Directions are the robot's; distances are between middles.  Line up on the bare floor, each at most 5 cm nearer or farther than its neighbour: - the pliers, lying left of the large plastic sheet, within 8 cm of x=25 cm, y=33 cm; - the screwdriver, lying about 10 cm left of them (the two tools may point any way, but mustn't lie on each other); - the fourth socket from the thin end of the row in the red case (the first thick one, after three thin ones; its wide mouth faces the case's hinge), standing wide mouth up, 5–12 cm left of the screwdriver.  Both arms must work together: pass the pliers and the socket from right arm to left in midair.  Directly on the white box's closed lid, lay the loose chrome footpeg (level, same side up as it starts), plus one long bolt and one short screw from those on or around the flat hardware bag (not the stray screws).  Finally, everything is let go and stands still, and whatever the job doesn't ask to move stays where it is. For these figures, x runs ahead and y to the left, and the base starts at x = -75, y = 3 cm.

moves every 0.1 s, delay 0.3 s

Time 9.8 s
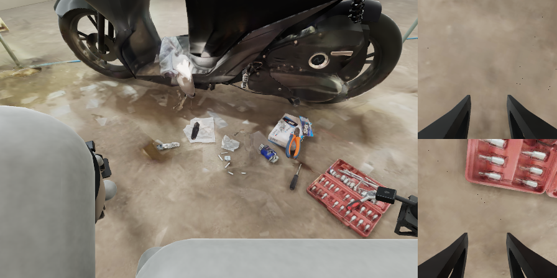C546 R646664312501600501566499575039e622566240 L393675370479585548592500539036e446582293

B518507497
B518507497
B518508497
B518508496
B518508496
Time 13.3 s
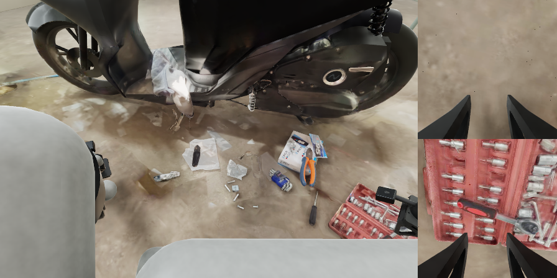C546 R645662312501600501566499575039e620565241 L392673372479585548592500539036e444580294

B518507497
B518507496
B518507496
B518507497
B518507497
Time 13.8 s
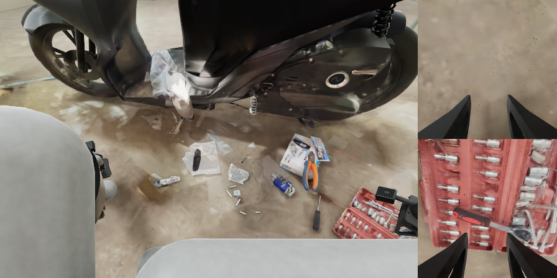C546 R648661309501600501567499575039e623563238 L395671369480585548592500538036e447578291

B518507496
B518508496
B518508497
B518508497
B518507496
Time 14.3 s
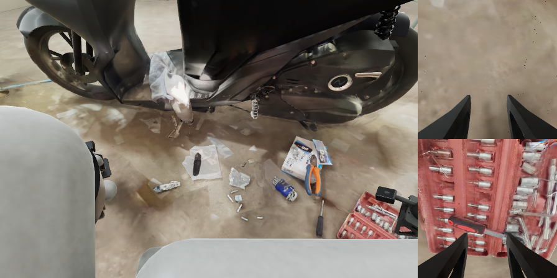C546 R650664313501600501566499575039e625566241 L397675372479585548592500539036e449581294

B518507496
B518507496
B518507497
B518507497
B518508497
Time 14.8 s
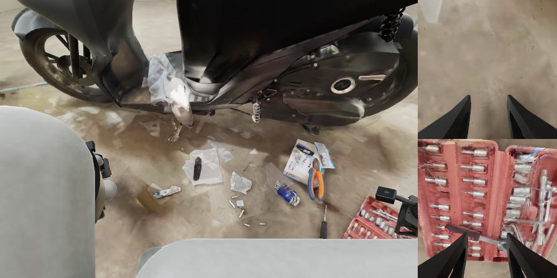C546 R644663313501600501567499575039e620565241 L392674373480585549592500538036e444580295

B518508497
B518508496
B518507496
B518507496
B518507497
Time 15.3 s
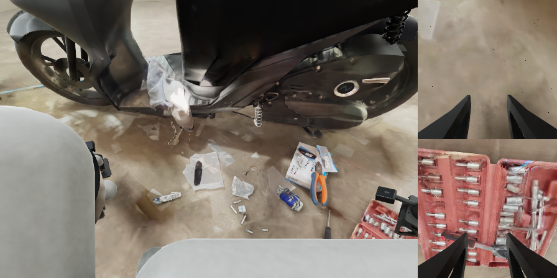C546 R644665314501600501566499575039e620567242 L391676372479585548592500539036e444582294

B518507497
B518507497
B518507496
B513506497
B509504498
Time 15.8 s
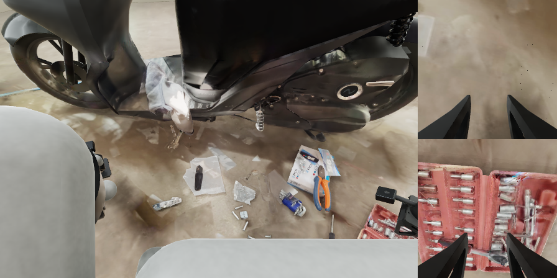C546 R642664310501600501567499574039e616566238 L390675373480585549593500537036e441581294

hold
hold
hold
hold
hold
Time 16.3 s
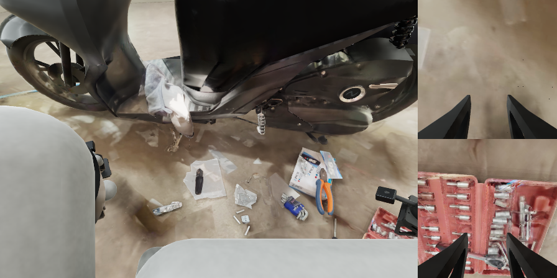C546 R645661311501600501566499575039e621563240 L392672369479585548592500539036e445579291

R507506502 L498495506503500502500
R515510504 L496490511505501503500
R524511509 L493480519508502505500
R526506522504499498500 L491474523510502506500
R517508522504500500500 L493477521510502505500
R504513510 L496483517508501504500
R497515504 L497486514506501504500
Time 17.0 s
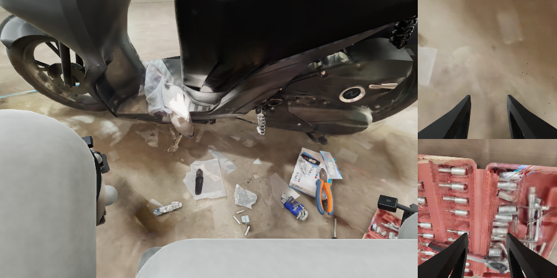C546 R653668310502600499565500576039e620564245 L388664376475578557593502537036e445581289

R496514500 L497486513506501503500
R497511499 L497488511505501502500
R498506503 L498491508503500502500
R499505503 L498493506502500502500
R499506500 L498492506503501502500
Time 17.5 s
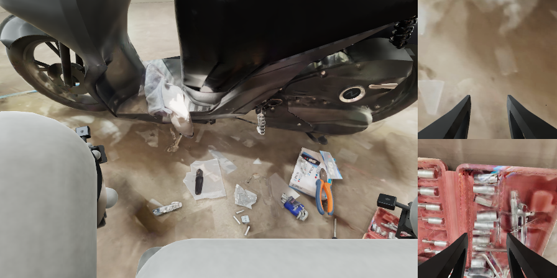C546 R654674312501600500566499575039e616572248 L386658382472570566594504535036e445581289

R498506500 L497493506502500502500
R498506500 L498492507502500502500
R499506500 L498494506502500502500e498488508
R498506499 L498496504e498488507
R498503499 L498497502
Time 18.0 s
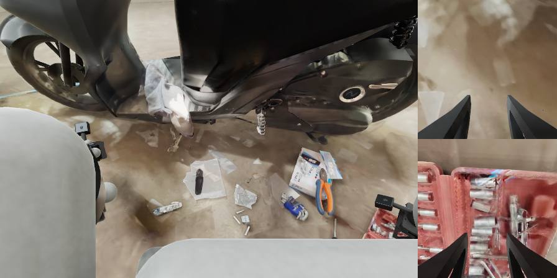C546 R654676313502600501566498575039e615574250 L386656385472567569594504535036e445579291

R498501500 L497496501
L497497500
L497498499
L497500498
L498499499
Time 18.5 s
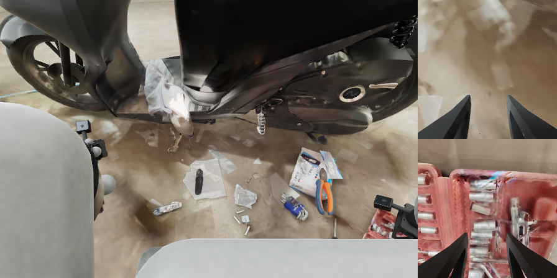C546 R654677313501600500566499575039e614575250 L387655386472566570594504534036e444577292

L500502498
Le500495502
Le500493504
hold
L499496502
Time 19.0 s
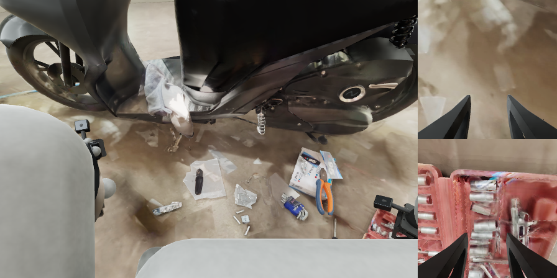C546 R654678313501600500566499575039e614575250 L386655386471565570594505535036e444578292

L499497501
L500500500
hold
hold
R499504500
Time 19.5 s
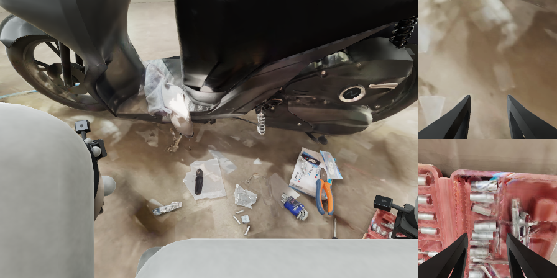C546 R654678313501600500566499575039e614575250 L386654386471565570594505535036e444577292

R499508499500499500500
R498510499
R498508500
R499506502
R500506503
R501507502
R500505502
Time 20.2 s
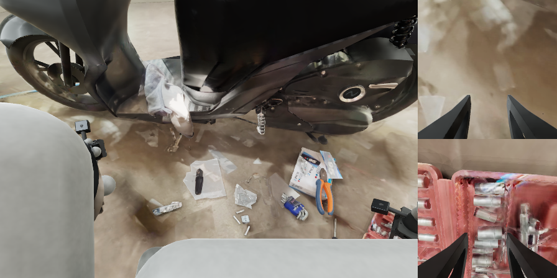C546 R653682312501600499565500576039e612578252 L386654386471565570594505535036e444577292

R500501502500499500495
R500499503501499500495
R501498502501500499492
R501499501501501499492
R502499501500500500492
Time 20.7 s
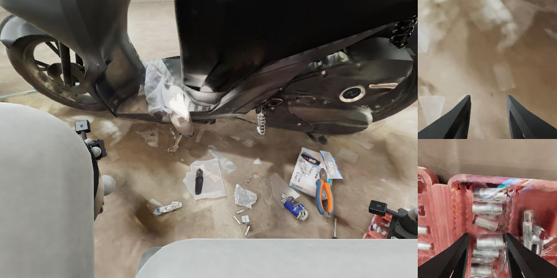C546 R653684312500600499564500576034e611579254 L386654386471565570594505535036e444577292

R502499501500500500492
R501499500500501499492
R500499502501500500492
R500499501500500500495
R501500499500500500495
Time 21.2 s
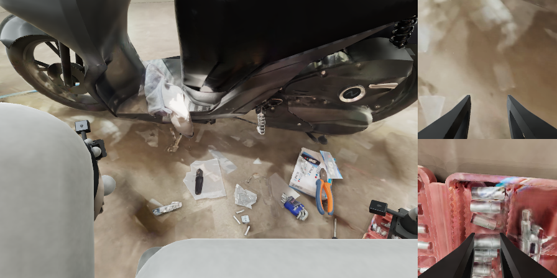C546 R654684312501600499565500576024e611579254 L386654386471565570594505535036e444577292

R500500499500500500506
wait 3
R500494500 L499492504503501501500
R500490500 L498485509505502502500
R501488500 L497476514508502504500e501511491
R504489498 L498474516510502505500
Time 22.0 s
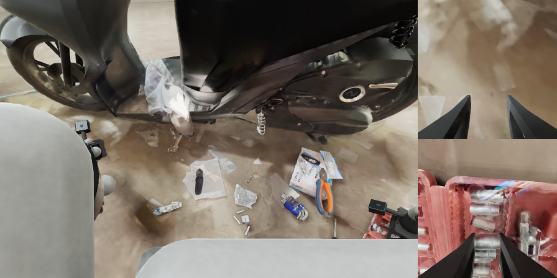C546 R653684313500600500564500577024e611579254 L385653387470564571594505535036e444578292

R502491497 L498470519511503506500
R501482498 L497464522513503507500
R501472498 L497455526515504508500
R494467500498501502500 L509469513510508505500
R495480498 L513488500504508502500
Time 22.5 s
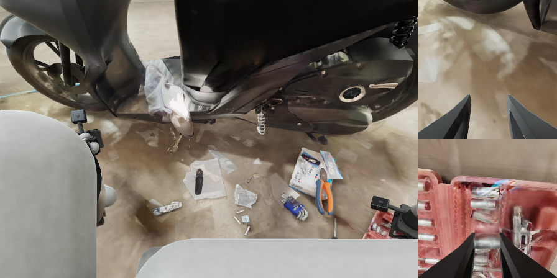C546 R652678313500600501564499576024e614575251 L383640394468548582594509532036e445582288

R486483498497501504500 L523509484500511499500
R483484495497503504500 L526520478497512498500
R472487498496502507500 L529511480499514499500
R469491500496503508500 L529506482500514499500
R464494502496504509500 L530503483501514499500
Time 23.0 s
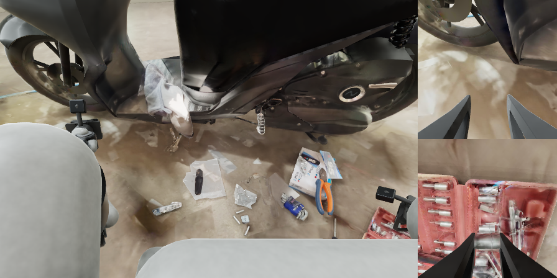C546 R647667314495600499567504574024e619567247 L390632395477538590597510520036e445590280

R463493505497504509500 L532506482501515499500
R463494504496505510500 L532509480500515499500
R461493506497505511500 L531507480500515499500
R460493506497504511500 L532503482501515500500
R460494505497504511500 L533502482501515500500
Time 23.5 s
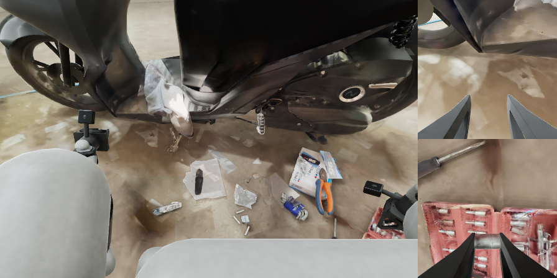C546 R631664315482598494570517569024e620565247 L403634387499536593600510498036e445599265

R460494505497505510500 L533504482501515499500
R460494505497505510500 L532505481501515499500
R459493506496504511500 L532504481501515499500
R460493506497504511500 L532503481501515499500
R460492507497504511500 L533503481501515500500
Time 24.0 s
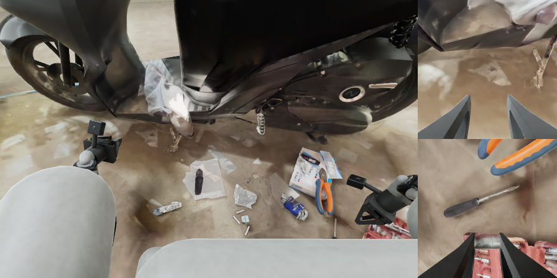C546 R613661317466594492572532562024e618568248 L417635379520534592596510475036e444602254

R460493506497505511500 L533503481501516500500
R460493506497505511500 L533503481501516499500
R459493506497504511500e494508506 L532502481500515499500
R458492506497504511500e493509507 L534502480501515500500
R462492508498504510500 L534501481501515500500
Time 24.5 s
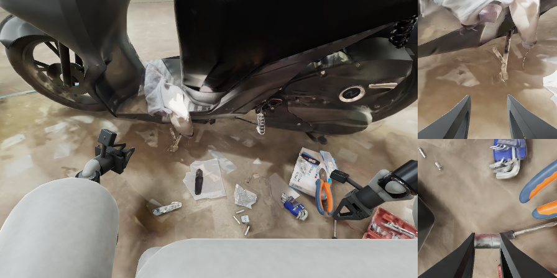C546 R596659320450586490570547553024e616572250 L431637371542531585588511453036e443603246

R462493507498505510500 L532503480500515499500
R461493507497505510500 L532502480501516499500
R460494506497504510500 L532501480501515499500
R461493507498504509500 L532502480501515499500
R462492508498505509500 L533503479501516500500
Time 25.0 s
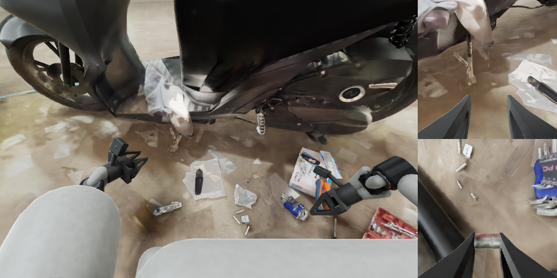C546 R577657321435575490564562545024e611578252 L446638362561530574574512434036e441603242

R462493506497505510500 L531502480501515500500
R461493506497504510500 L530503479500515500500
R461493506497505510500 L532503479501515500500
R462493507497505510500 L532502480501515500500
R462494506497505510500 L531502479501515499500
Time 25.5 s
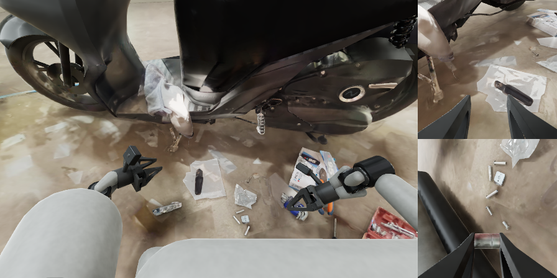C546 R556654324422562492556575536024e604587254 L461640353578528556555513418036e440602240

R463495506497505510500 L530503478501516500500
R462494505497505510500 L530503479501515500500
R462494505497505509500 L528504480500515501500
R461495504496505510500e479513502 L528503480500515501500
R462495504496505510500e480511503 L527503481501515501500
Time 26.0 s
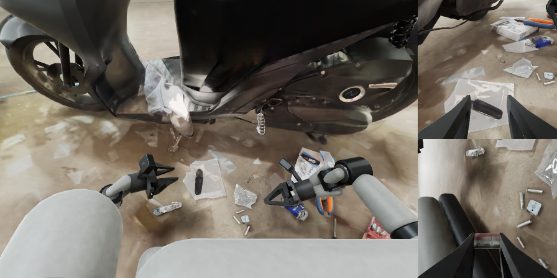C546 R540651328413550497547583530024e595594256 L475641344589525539536515408036e440602240

R463495504497505510500 L528504480501515500500
R462493506497505510500 L528504480501515500500
R462494504496505510500 L527503481501514501500
R477497501497503506500 L517501489500508501500
R485497501499501504500 L516502493500506500500
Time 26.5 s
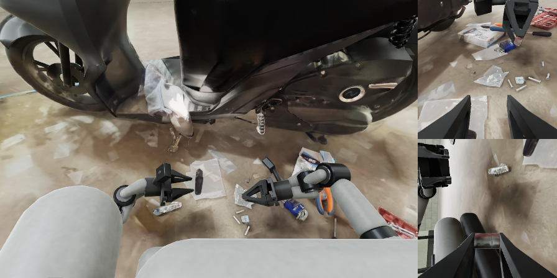C546 R522648331406535502534591522024e585601256 L489643335595525517513516402036e440602242

R489499501499501503500e498499502 L519502493500506500500
R488498502498502503500e498499502 L522502492501507500500
R491499501 L514502494500505500500
R497499502 L511502497
R499498502 L511502498
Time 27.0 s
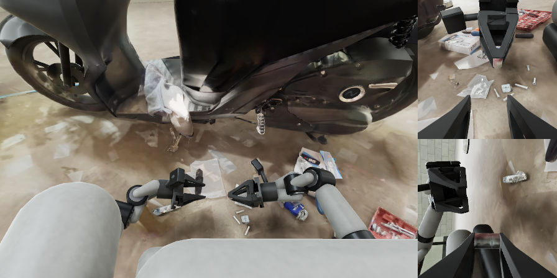C546 R513648330404527503527595516024e579604256 L499644331596525507503517402036e441602244

R499498502 L512502497
R499498502 L509502499
R499499501e506496502 L508502500
R500498501e507495503 L509502500
R502500500 L509502500
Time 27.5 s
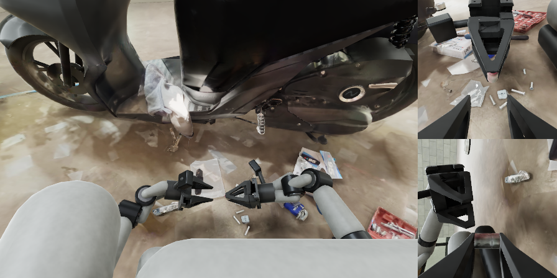C546 R513648330404527504527595516024e579604256 L503645331597525504500517402036e443603245

R503502500 L506502501
L503501500
hold
hold
hold
